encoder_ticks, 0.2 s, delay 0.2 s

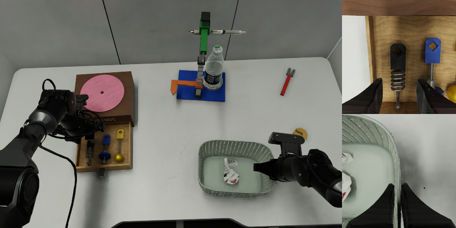R joints 11 82 -35 -2 30 18, 261 -258 84, 30 6 -95, -9 -99 -9, 4. L joints -2 110 -77 1 60 -6, 374 280 83, 0 0 -100, 4 -100 0, 32. Camera 11 6 880, 48 2 -88, -2 -100 -3
2174,2983,1650,2027,2392,2252,4,2024,3300,1167,2055,2730,1979,32

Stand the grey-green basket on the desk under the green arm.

2175,2975,1648,2028,2391,2252,0,2024,3300,1167,2055,2730,1979,33
